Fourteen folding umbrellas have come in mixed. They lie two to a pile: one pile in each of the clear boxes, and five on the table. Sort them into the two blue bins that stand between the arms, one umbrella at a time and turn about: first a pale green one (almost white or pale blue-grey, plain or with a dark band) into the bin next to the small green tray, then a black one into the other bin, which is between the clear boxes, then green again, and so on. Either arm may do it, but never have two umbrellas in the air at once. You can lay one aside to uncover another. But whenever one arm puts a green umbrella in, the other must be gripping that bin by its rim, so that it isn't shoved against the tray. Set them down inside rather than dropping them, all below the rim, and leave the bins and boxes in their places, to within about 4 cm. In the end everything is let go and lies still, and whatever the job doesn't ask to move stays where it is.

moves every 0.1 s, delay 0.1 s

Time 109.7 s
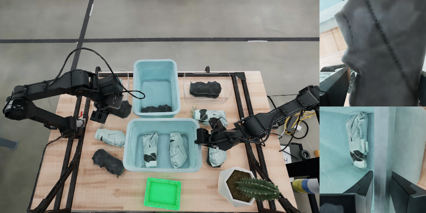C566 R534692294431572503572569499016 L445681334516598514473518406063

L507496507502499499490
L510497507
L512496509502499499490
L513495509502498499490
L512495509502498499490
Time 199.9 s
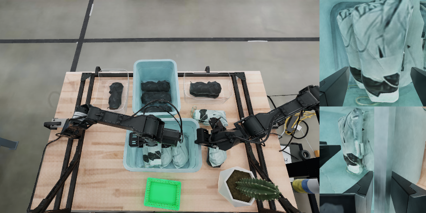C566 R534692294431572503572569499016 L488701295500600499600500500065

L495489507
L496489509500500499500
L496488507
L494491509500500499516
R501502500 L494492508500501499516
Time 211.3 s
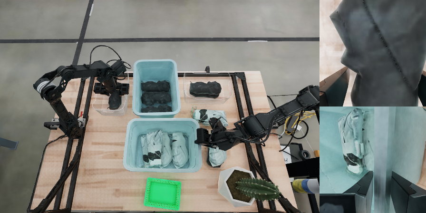C566 R534692294431572502572569499016 L431728371498600496600502497063

L500494500500500500460
L501487500500500499460
L502488501501500499460
L502487501
L501486501
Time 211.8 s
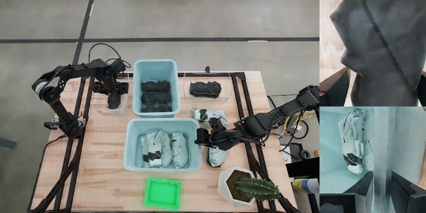C566 R534692294431572502572569499016 L431724371498600496600502497063

L501483500
L501484500
L502484500
L502487501
L502487500501502499490
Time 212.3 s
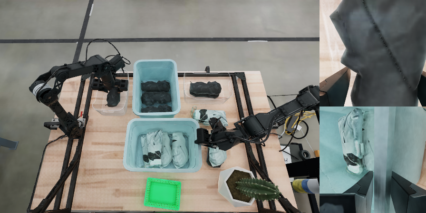C566 R534692294431572502572569499016 L431717371497600496600503497062

L504486500501503499490
L505484500501503499490
L505485499501503499490
L505484499501503498490
L505484499501503498490
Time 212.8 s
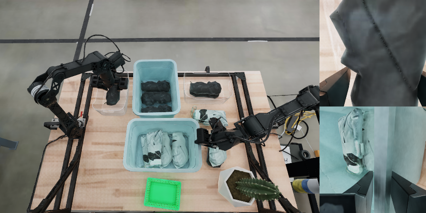C566 R534692294431572502572569499016 L433711371498600497600501492062

L505483499502503498490
L504487500501503499490
L505488499501503499490
L506486498502504498490
L507486498502504498490
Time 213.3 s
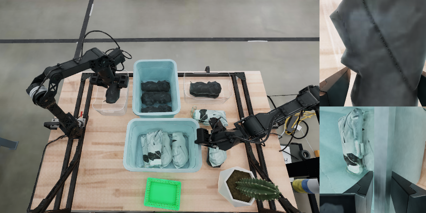C566 R534692294431572502572569499016 L435704370500600499599500487062

L506485499502504498490
L507485498501504498490
L507484498501504498490
L506487498501504498490
L506487498502504498490
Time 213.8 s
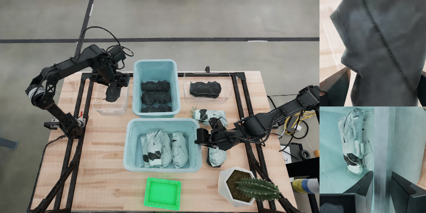C566 R534692294431572502572569499016 L438698369502600501598498480062

L506488498501504499490
L507485498502505498490
L508486498502505498490
L506491498501504498490
L502494499
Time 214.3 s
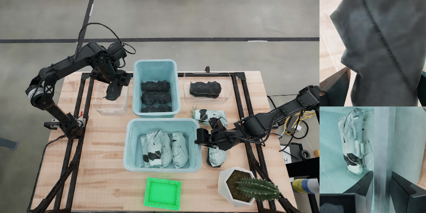C566 R534692294431572502572569499016 L441692368505600503596496472062

L501498500
hold
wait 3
L501498501
hold
hold
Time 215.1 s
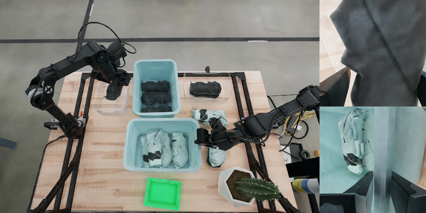C566 R534692294431572502572569499016 L442691368506600503596495472062

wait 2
L503495499501501499490
L506491497501503499490
L508488497501504498490
L507488498502504498490
L508490498501504499490
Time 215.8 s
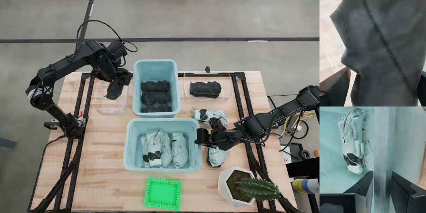C566 R534692294431572502572569499016 L444687367508600504594493468062

L510490497501505499490
L510491497501506499490
L511491497501506498490
L511491497501505499490
L509492497501504499490
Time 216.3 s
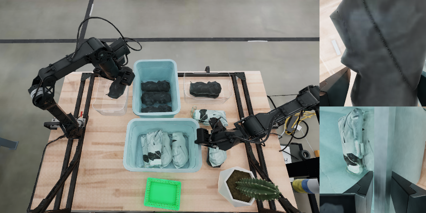C566 R534692294431572502572569499016 L450682365511599505591492459062

L509494497501505499490
L511495498501506499490
L513494498501506499490
L513495496501505499490
L513495497501505499490
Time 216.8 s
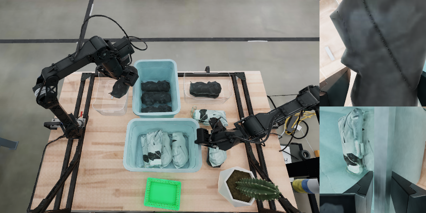C566 R534692294431572502572569499016 L455679364514599506586491451062

L513494497501506499490
L511495498501505499490
L512497497501505499490
L514497497501505499490
L514497497500506499490
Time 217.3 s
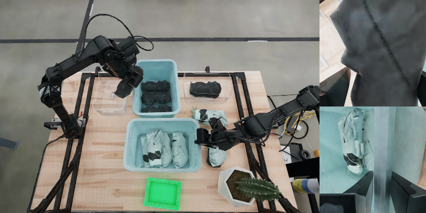C566 R534692294431572502572569499016 L462677362516598507581490443062

L514497497500506499490
L514497496501506498490
L514497496501506498490
L511498497501505499490
L512499498501505500490
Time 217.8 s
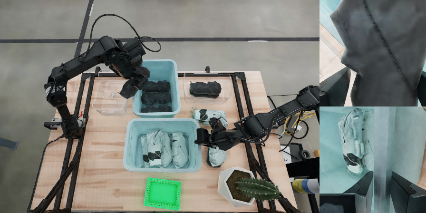C566 R534692294431572502572569499016 L469675360520598506575489434062

L513500497501506500490
L515499496501506499490
L515500497500506499490
L515501497501506499490
L514499496501506499490
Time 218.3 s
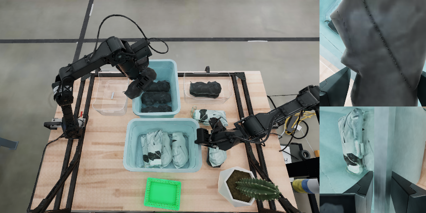C566 R534692294431572502572569499016 L476675359521598505568489427062

L510500498501505499490
L510501497500505499490
L513506497500506500490
L515505496501507500490
L513505497501507500490
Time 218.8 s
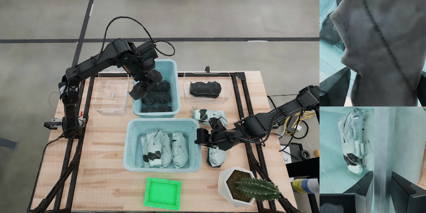C566 R534692294431572502572569499016 L482677357523597504560489421062

L513505498500507500490
L512506497500506501490
L510507498501506501490
L509510498500507501490
L509512498500508502490
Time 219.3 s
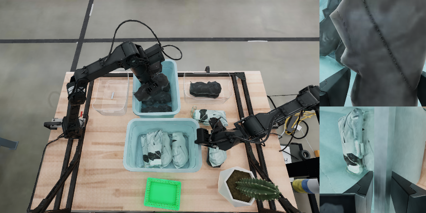C566 R534692294431572502572569499016 L488680355522598501550490414062

L509513498500508502490
L509511498500508501490
L505508499500505501490
L503509500500504502490
L503511500500506502490
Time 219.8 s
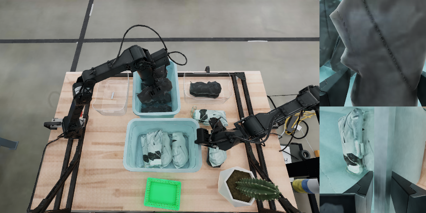C566 R534692294431572502572569499016 L491685355520598499541491409062

L503516500500508504490
L502515500500508504490
L502514500500507503490
L500514500500507503490
L500515499499507504490
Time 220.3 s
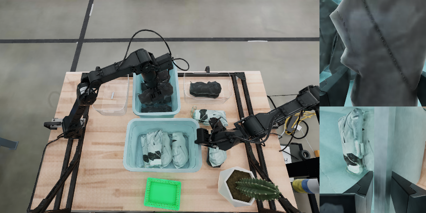C566 R534692294431572502572569499016 L492692354514599496529493404062

L500515501499506504490
L500516500499507504490
L500516500499506504490
L499511500500505503490
L499511501500504502490
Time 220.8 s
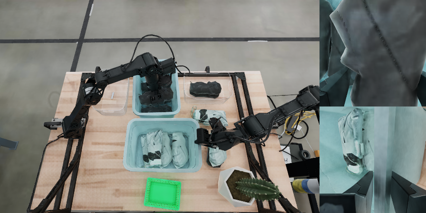C566 R534692294431572502572569499016 L492699354507600494519492402062

L500513500499505503490
L500515500499505504490
L499514501500504504490
L499513501500504503490
L500511501500504502490
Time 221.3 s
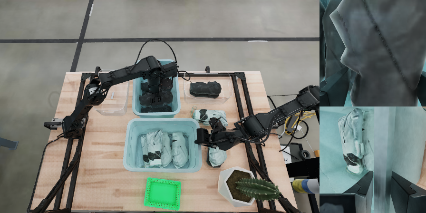C566 R534692294431572502572569499016 L492705354502600493511492401062

L499510502500503503490
L499509501500502502490
L499509501499502502490
L499508501
L500507501
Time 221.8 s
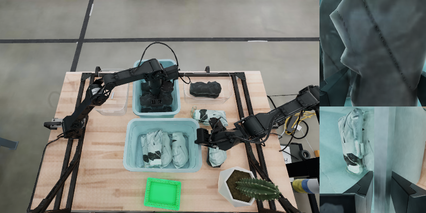C566 R534692294431572502572569499016 L492710354498600492507492401062

L500507500500501501490
L500504500
L500505500500501501490
L500506501
L500505501500501501490
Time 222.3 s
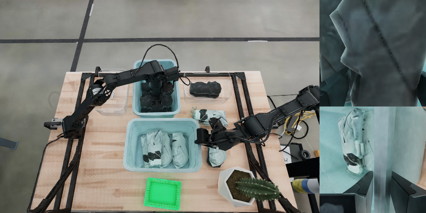C566 R534692294431572502572569499016 L492712354497600492506492401062

L499505501
L499504501
L499505501
L499506501
L499506500
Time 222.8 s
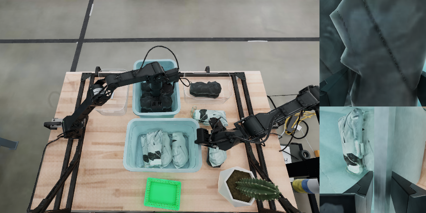C566 R534692294431572502572569499016 L492715354496600491505492401062

L500505500
L500503500
L499502501
hold
hold
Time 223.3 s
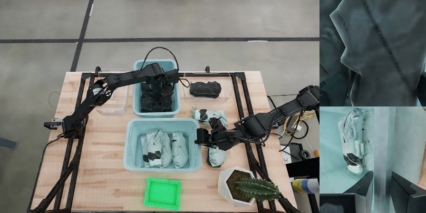C566 R534692294431572502572569499016 L492716354496600491505492401062

hold
R500500500500500500535 L499500500500501501514
R500500501500500500535 L500500501500500500514
R500500501500500500529 L500495501499501501512
R499499500500500501510 L498491501
R500498499 L498487500500499499500
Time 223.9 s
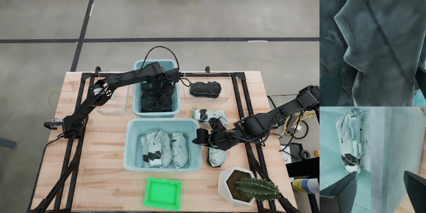C566 R535693294432573502573568499049 L492713354496600491504491400074

R502497499 L497488497499497499500
R502496500 L497487497499496498500
R502495500 L498487497500496497500
R502496500 L495487496499496498500
R501495499 L498492499
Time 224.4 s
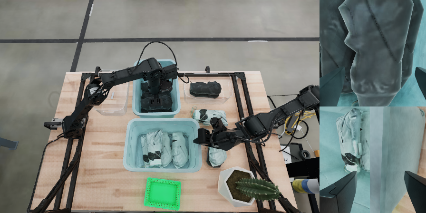C566 R536692294432573502573568500049 L490706353501600491510491401074

R501495500 L497493497499496499500
R502495500 L496492495499494499500
R503494500 L496489493498493498500
R502493499 L496489493498493497500
R502493500 L495489493498493497500
